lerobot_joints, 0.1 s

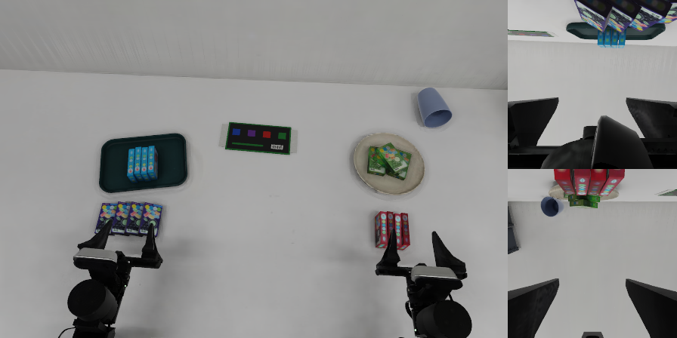R joints -6 19 7 13 -5 -1, 269 -318 155, 100 -2 -2, 2 100 0, 81. L joints -3 19 6 9 0 -2, 268 287 134, 99 -5 -12, 4 100 -4, 88. Camera 18 18 883, 48 1 -88, 4 -100 1
{"right_j1.pos": -5.6, "right_j2.pos": 18.5, "right_j3.pos": 6.8, "right_j4.pos": 12.8, "right_j5.pos": -4.7, "right_j6.pos": -0.6, "right_grip.pos": 92, "left_j1.pos": -2.9, "left_j2.pos": 19.5, "left_j3.pos": 5.8, "left_j4.pos": 9.0, "left_j5.pos": 0.0, "left_j6.pos": -2.4, "left_grip.pos": 100}

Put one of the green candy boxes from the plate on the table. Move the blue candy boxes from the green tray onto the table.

{"right_j1.pos": -10.2, "right_j2.pos": 37.6, "right_j3.pos": 15.8, "right_j4.pos": 15.4, "right_j5.pos": -13.7, "right_j6.pos": -3.8, "right_grip.pos": 80, "left_j1.pos": -0.5, "left_j2.pos": 38.2, "left_j3.pos": 14.2, "left_j4.pos": 13.1, "left_j5.pos": 1.5, "left_j6.pos": -2.7, "left_grip.pos": 100}
